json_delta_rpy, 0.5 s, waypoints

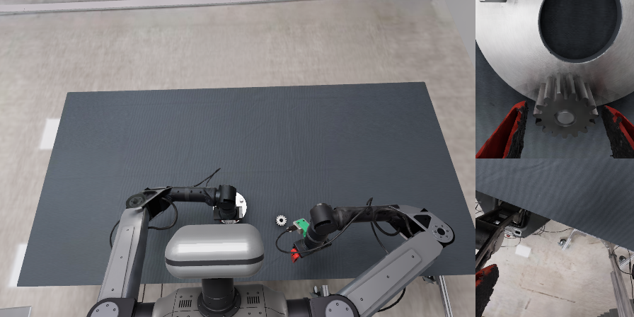R 162 -271 182, -29 2 -96, 34 -93 -13, 97. L 317 -4 33, -10 0 -99, -1 -100 0, 55. Camera 74 -44 1205, 40 0 -92, -3 -100 -1

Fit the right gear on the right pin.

{"left": {"position": {"x": 0.8, "y": 0.0, "z": 18.6}, "rotation": {"roll": 0.2, "pitch": 0.1, "yaw": 0.1}, "grip": 0.57}}
